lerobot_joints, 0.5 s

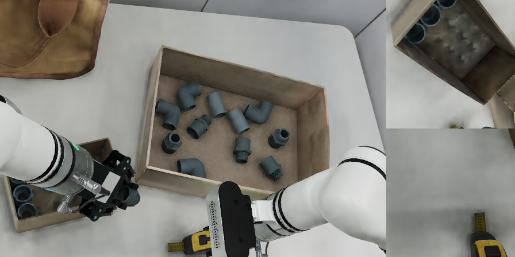R joints 28 111 -114 -97 -142 -96 136, 259 -112 50, 2 16 -99, 100 0 2, 32. L joints -34 -105 97 87 113 86 -266, 316 44 147, 1 -57 -82, 78 -51 36, 24. Camera 127 190 855, 35 -32 -88, -13 -95 29
{"right_j1.pos": 28.4, "right_j2.pos": 111.5, "right_j3.pos": -114.1, "right_j4.pos": -97.0, "right_j5.pos": -142.2, "right_j6.pos": -96.4, "right_j7.pos": 136.4, "right_grip.pos": 52, "left_j1.pos": -34.2, "left_j2.pos": -105.0, "left_j3.pos": 96.5, "left_j4.pos": 86.7, "left_j5.pos": 113.5, "left_j6.pos": 86.3, "left_j7.pos": -265.6, "left_grip.pos": 39}

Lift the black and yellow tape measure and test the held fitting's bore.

{"right_j1.pos": 29.0, "right_j2.pos": 109.6, "right_j3.pos": -116.6, "right_j4.pos": -96.4, "right_j5.pos": -140.9, "right_j6.pos": -94.1, "right_j7.pos": 138.5, "right_grip.pos": 0, "left_j1.pos": -68.5, "left_j2.pos": -110.7, "left_j3.pos": 99.6, "left_j4.pos": 60.3, "left_j5.pos": 133.8, "left_j6.pos": 99.1, "left_j7.pos": -321.5, "left_grip.pos": 0}
